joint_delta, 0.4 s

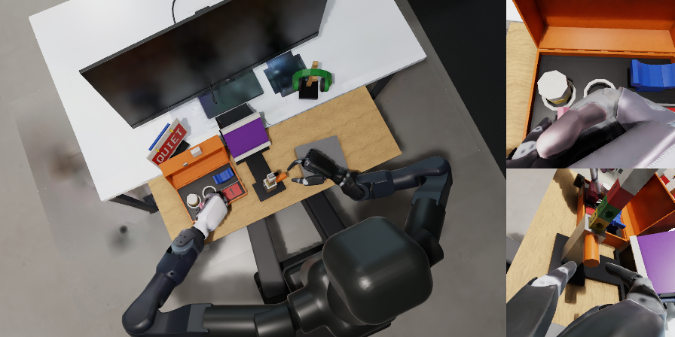R joints -32 -47 77 -22 1 10 -50, 348 -53 105, 23 87 -44, 87 2 50, 32, tips 16 92 171, 17 140 186, 0 92 117, -19 97 120, -36 104 117. L joints -46 73 -77 -21 82 -4 7, 385 228 74, 59 4 -81, 8 -100 1, 81, tips -8 74 167, -6 167 175, 10 97 113, 24 100 112, 41 104 109. Camera 177 167 1456, 18 -8 -98, -44 -90 0

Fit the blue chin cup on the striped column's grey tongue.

R500500500500500500500507t500500500i500500500m500500500 L442463514480469467431505t500500500i500500500l500500500
